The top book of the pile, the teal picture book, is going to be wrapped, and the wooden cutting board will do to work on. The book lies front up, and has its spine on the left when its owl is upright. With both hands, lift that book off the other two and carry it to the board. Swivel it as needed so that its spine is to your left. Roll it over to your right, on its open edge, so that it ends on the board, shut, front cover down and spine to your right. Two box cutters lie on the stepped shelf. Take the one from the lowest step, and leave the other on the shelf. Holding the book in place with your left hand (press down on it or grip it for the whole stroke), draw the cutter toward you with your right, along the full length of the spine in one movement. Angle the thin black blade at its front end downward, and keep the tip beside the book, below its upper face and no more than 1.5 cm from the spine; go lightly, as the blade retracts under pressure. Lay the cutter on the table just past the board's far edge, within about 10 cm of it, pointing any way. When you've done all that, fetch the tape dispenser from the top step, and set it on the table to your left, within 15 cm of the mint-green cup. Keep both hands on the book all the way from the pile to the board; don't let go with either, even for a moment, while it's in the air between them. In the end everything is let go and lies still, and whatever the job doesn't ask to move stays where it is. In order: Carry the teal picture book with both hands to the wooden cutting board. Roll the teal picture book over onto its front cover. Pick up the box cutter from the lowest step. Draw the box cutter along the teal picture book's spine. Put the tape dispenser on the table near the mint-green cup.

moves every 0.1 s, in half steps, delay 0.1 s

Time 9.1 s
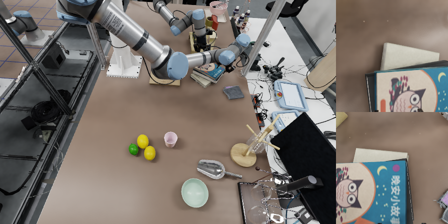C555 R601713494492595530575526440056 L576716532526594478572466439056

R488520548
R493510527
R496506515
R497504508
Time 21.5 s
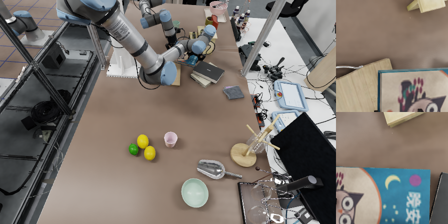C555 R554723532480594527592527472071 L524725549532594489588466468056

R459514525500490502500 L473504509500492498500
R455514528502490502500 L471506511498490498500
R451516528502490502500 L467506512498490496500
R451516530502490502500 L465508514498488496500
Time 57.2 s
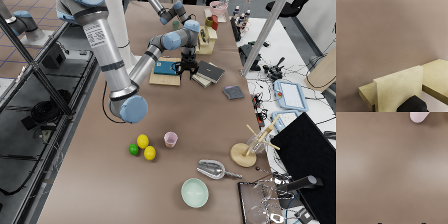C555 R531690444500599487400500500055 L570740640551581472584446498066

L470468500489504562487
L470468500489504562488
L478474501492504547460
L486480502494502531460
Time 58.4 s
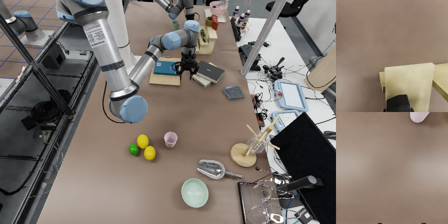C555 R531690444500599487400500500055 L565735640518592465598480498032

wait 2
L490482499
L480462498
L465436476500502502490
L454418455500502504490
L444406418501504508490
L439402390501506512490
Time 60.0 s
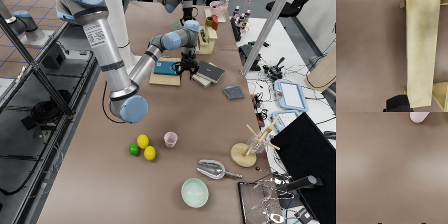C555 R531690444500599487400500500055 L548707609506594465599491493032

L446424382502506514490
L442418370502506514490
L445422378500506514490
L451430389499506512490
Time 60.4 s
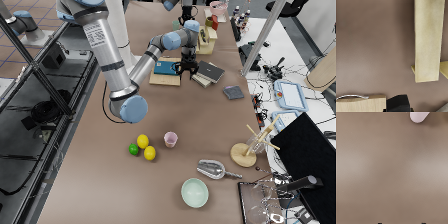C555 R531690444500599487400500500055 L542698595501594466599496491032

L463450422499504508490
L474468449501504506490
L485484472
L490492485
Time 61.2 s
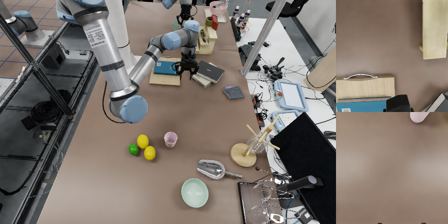C555 R531690444500599487400500500055 L537691583495594466599501488032

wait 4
R506502515
R521506556502500500500
R542512620506502497500
R562516698510504497500
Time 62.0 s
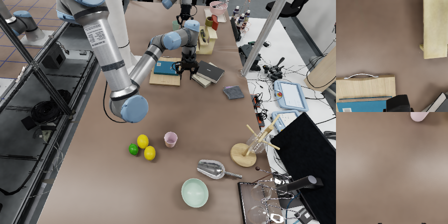C555 R532691446500599487400500501055 L537691583495594466599501488032

R571512778514506496500
R558508737512504497500
R551498790516506496500
R532494718512504499500
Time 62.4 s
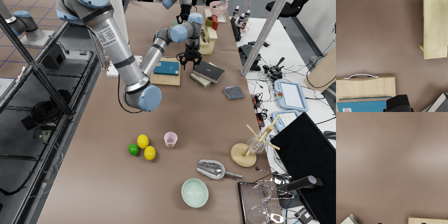C555 R540692473502600491400502502055 L537691583495594466599501488032

R523482777516506498500
R513482714512504499500
R502466774514506498500
R497470712512506499500
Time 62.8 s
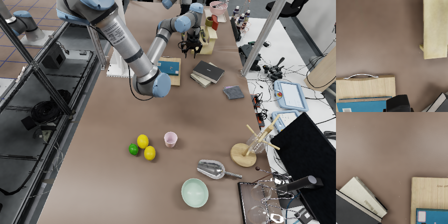C555 R543691502502600497400502505055 L537691583495594466599501488032

R483452764514506500500
R484458701512506501500
R470442741514506502500
R458428753516508502500
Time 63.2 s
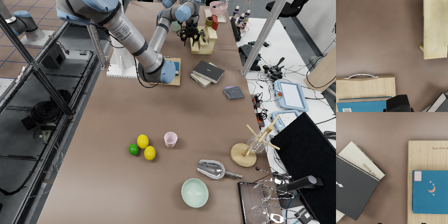C555 R542687530502600502400502507055 L537691583495594466599501488032

R462440704512506503500
R458436692512506503500
R463448647510504501500
R474462602506502501500
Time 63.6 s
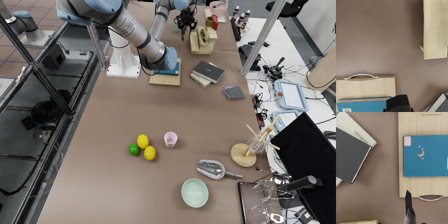C555 R538680556501600508401501510055 L537691583495594466599501488032

R483474564
R490486535
R494492519
R497496510
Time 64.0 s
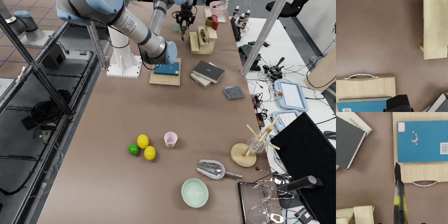C555 R535676565501600510401500511055 L537691583495594466599501488032

R499496506
hold
hold
hold
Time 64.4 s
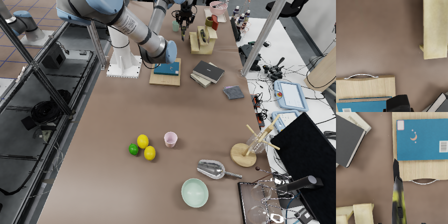C555 R535676567501600510401500511055 L537691583495594466599501488032

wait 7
R502502498
hold
hold
hold
hold
hold
R500512504
R501524506
R499532508
R499532508
R497534510
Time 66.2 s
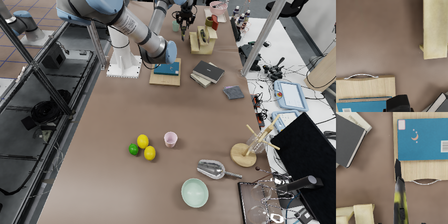C555 R536678567501600510401500511055 L537691583495594466599501488032

R497532510502498500500
R497532508
R497532508
R497530508
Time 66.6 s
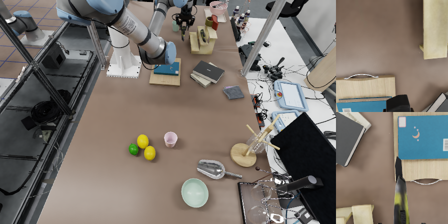C555 R536681568501599510401500510055 L537691583495594466599501488032

R497528506
R497526506
R495524507
R495522507
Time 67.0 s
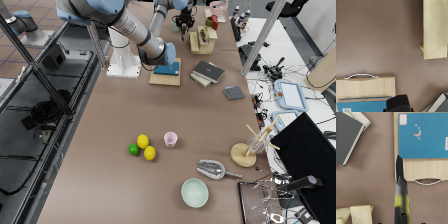C555 R536684568501599511401500510055 L537691583495594466599501488032

R495516505
R497514504
R497514504
R497514504
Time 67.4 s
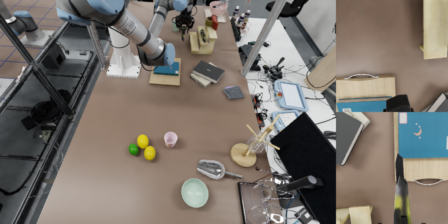C555 R536686569501599511401500510055 L537691583495594466599501488032

R497514504
R497512504
R496512502
R496510502
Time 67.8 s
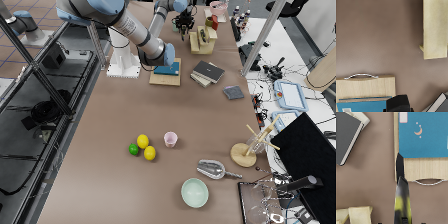C555 R536688569501599511401500510055 L537691583495594466599501488032

R496510502
R496510502
R497510504
R497510504
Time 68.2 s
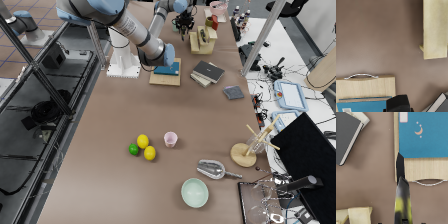C555 R536689569501599511401500510055 L537691583495594466599501488032

R497510504
R497512504
R496512502
R496512502
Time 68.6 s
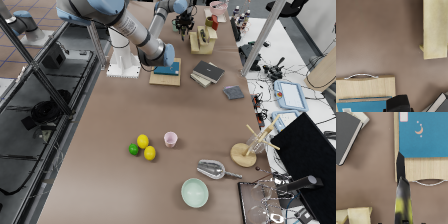C555 R536690569501599511401500510055 L537691583495594466599501488032

R496508502
R496506502500498500460
R494504503500498500460
R494504503500500500460
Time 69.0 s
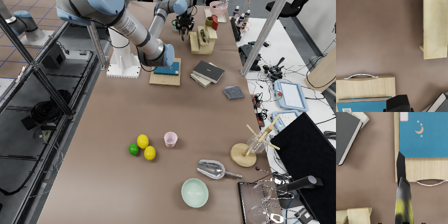C555 R536691569501599511401500510055 L537691583495594466599501488032

R496502502
R496502502500500500460
R500500502500500500472
R500500502500500500472
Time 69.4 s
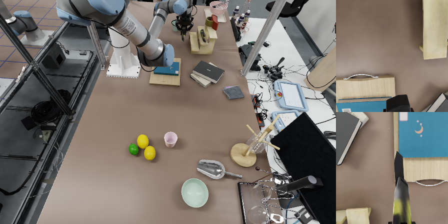C555 R536691569501599511400500510028 L537691583495594466599501488032

R500498500500500500472
R500498500
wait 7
L500500498500500500515
L500500498500500500515
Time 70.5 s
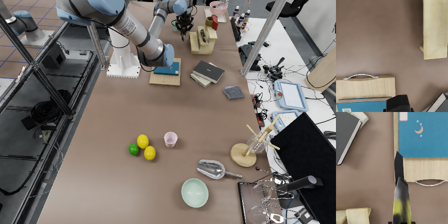C555 R535691569501599511400500510028 L537691583495594466599501488032

L500500498500500500515
L500500498500500500515
L502500498500500500510
L500500500
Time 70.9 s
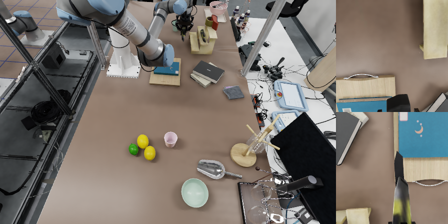C555 R535691569501599511400500510028 L537691583495594466599501488047

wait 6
L501484506
L502466514
L498442530
L495420543
L490420552
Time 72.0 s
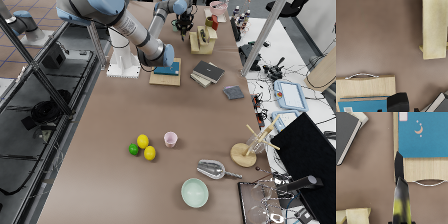C555 R535691569501599511400500510028 L537688584495594467599501488047

L488424554
L489444542
L493462527
L496478517
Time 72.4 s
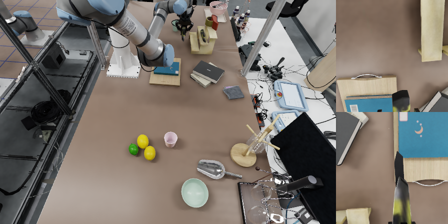C555 R535691569501599511400500510028 L536679590495594467599501488047

L499488508
L498492504
L500494502
L500496500
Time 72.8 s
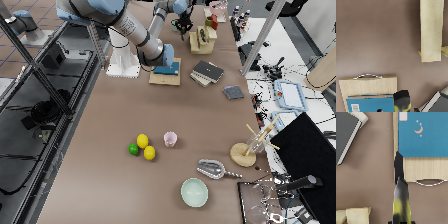C555 R535691569501599511400500510028 L535677592495594466599501488047

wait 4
R498502500
R497506494498496502490
R496512486498492504490
R493518477497484506490
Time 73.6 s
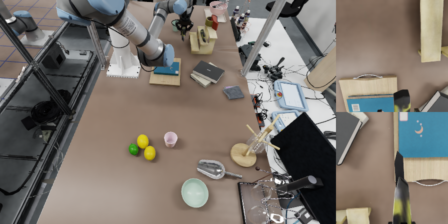C555 R535691569501599511400500509027 L535677592495594466599501488047

R490526465495478509490
R488536453495472511490
R485542443495466513490
R480546434496462515490
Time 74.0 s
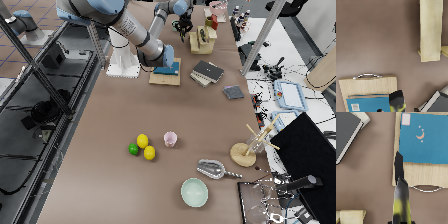C555 R534693566497600509400497501027 L535677592495594466599501488047

R477548426496456519490
R474552418496452521490
R471554413499448522490
R469554407501444524490
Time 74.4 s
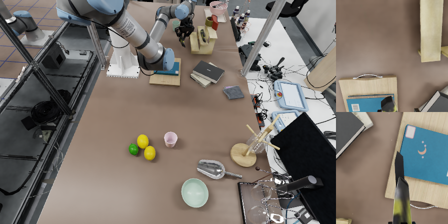C555 R532699558489599506402490483027 L535677592495594466599501488047

R466554401505442526490
R466554397508440529490
R463552396512440531490
R461550394516438530490
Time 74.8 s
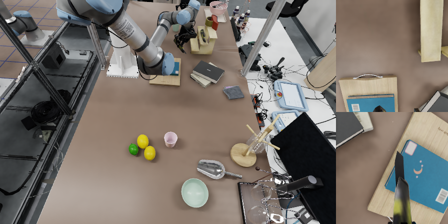C555 R528705547477597504411480460027 L535677592495594466599501488047

R459546394520440532490
R459542394524440531490
R459538396526442531490
R460536398530442531490
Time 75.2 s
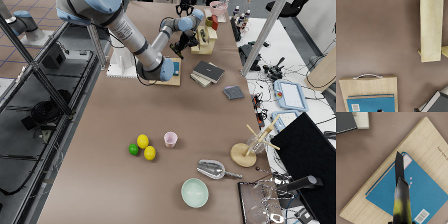C555 R523711535464593503427474437027 L535677592495594466599501488047

R460532400534444530490
R460528404538448528490
R463524408540450528490
R465520411541454525490
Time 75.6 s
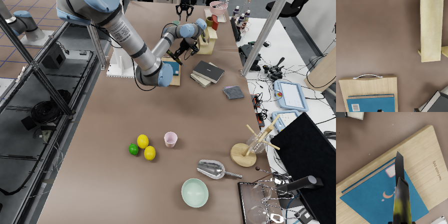C555 R518714523451587505448476418027 L535677592495594466599501488047

R468518417543458523490
R468514421545462521490
R471512427547464519490
R474510433546468515490
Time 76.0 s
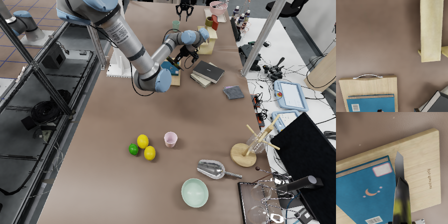C555 R514716513441580510466487407027 L535677592495594466599501488047

R478508436544472513490
R481506442542474511490
R484506448539478509490
R486504453537482508490
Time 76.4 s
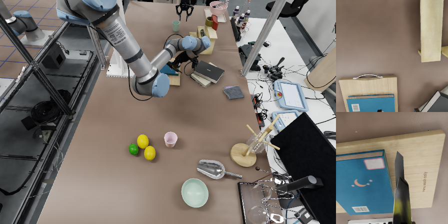C555 R512717506435574517479503402027 L535677592495594466599501488047

R489504459533484506490
R490502463530488502490
R492502469525490503490
R493502475520492502490
